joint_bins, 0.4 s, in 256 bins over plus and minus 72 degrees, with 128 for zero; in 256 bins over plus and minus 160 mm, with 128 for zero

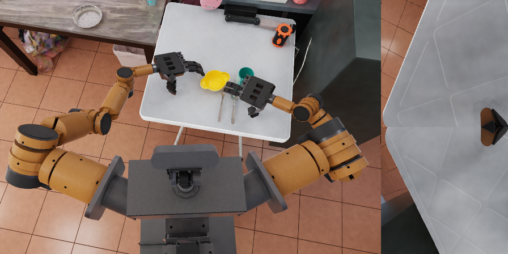R joints 96 -68 79 99 -129 27 -50, 402 -334 45, 3 -28 -96, -96 -29 5, 150, tips -96 -47 167, -185 -207 114, -161 -231 111, -37 -90 43, -19 -109 35. L joints -125 -96 -107 40 -77 -52 -80, 526 21 30, -29 2 -96, 82 -51 -26, 151, tips -94 46 167, -184 208 115, -160 232 110, -36 90 43, -18 109 36. Camera -195 -2 1345, 34 -2 -94, -3 -100 1

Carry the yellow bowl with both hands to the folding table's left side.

131 126 127 126 126 129 129 255 128 128 128 129 129 129 130 130 131 128 128 128 128 128 128 128 126 128 128 128 130 129 255 128 128 128 128 128 128 128 128 128 128 128 128 128 128 128
